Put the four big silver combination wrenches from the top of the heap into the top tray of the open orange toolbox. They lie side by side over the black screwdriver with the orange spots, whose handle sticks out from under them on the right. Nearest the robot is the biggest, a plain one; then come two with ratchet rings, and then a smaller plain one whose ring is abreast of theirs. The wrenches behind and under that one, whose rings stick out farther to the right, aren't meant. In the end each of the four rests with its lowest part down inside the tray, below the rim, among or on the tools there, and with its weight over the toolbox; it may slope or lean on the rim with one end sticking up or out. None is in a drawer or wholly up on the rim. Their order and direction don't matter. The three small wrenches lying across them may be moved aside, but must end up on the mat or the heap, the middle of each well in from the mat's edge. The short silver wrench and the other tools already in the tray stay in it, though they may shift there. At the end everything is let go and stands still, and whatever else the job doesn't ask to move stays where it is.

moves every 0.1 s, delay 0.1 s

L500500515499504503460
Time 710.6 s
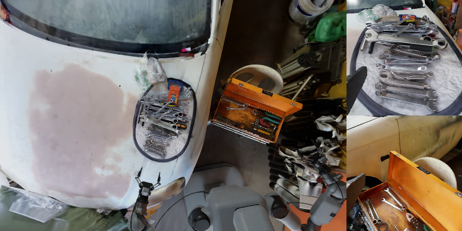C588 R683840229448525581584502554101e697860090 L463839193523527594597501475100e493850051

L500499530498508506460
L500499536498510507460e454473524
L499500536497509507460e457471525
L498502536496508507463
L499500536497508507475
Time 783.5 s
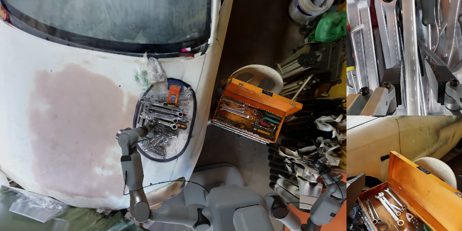C588 R683840229448525581584502554101e697860090 L470857260539586534465548420026e453797145

L505508503
L504506503
L504506502
L504505502
L504506502
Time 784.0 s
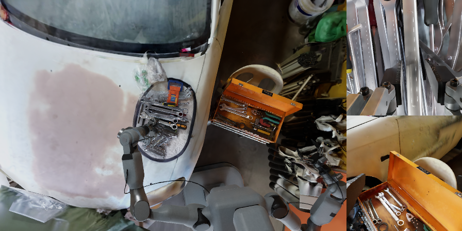C588 R683840229448525581584502554101e697860090 L472859261539586534465548420026e453797145

L503505502
L502503501
L502501501
hold
hold
hold
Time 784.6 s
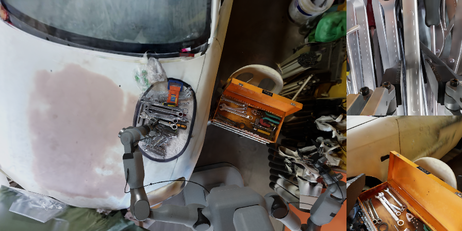C588 R683840229448525581584502554101e697860090 L473861261539586534465548420026e453798146

hold
hold
L500500500500500500474
L500500500500500500474
L500500500500500500484
L500500500500500500485
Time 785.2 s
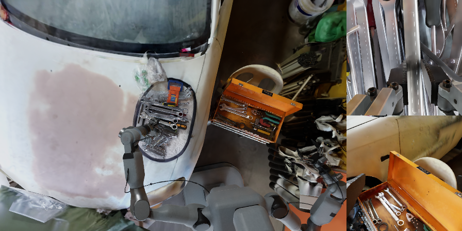C588 R683840229448525581584502554101e697860090 L473861261539586534465548420016e454797146

L500500500500500500485
hold
L500495500
L500490500
L500470501
L499452502
L500461505
L499482504
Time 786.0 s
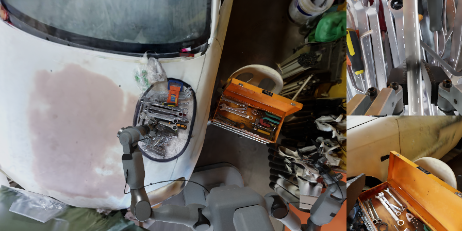C588 R683840229448525581584502554101e697860090 L473851261539586532464547419016e455795147

L498497500
L499498501
L499497501
L499498501
L500498500
hold
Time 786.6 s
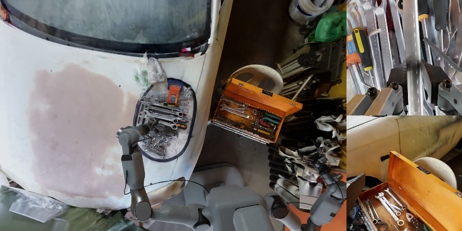C588 R683840229448525581584502554101e697860090 L473849261539586533465548419016e455794147

hold
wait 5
L515499500
L530499500499500500490
L539499500
L539499500498501499490
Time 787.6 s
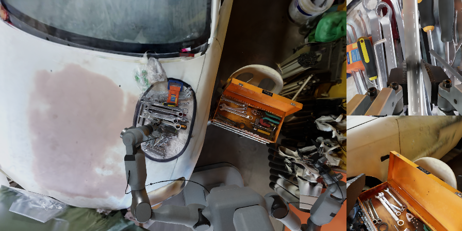C588 R683840229448525581584502554101e697860090 L478848261539586534466547419016e455793146

L538499500
L537499501
L538499500499501500490
L539499500498501499490e510485507
L538498500e511484508
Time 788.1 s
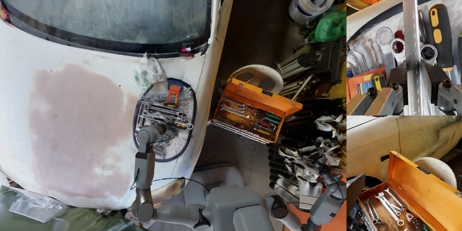C588 R683840229448525581584502554101e697860090 L499848262541586531466546418016e458789148

L534500500498500500490
L536501499
L537501500498501500490
L538499500
L537499501498500499490
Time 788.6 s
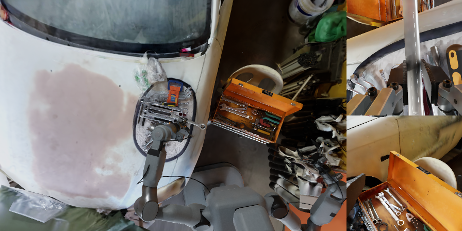C588 R683840229448525581584502554101e697860090 L517847262542586528466544417016e462783152

L536501499
L536502500
L538503500498501500490
L538503500
L536505502498500499490
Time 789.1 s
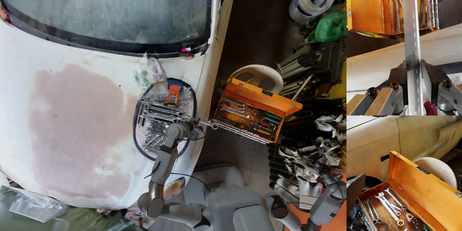C588 R683840229448525581584502554101e697860090 L535847263543586526467542416016e468779158

L536507501
L535508501
L536509501498501500490
L536511502
L534512503499500499490
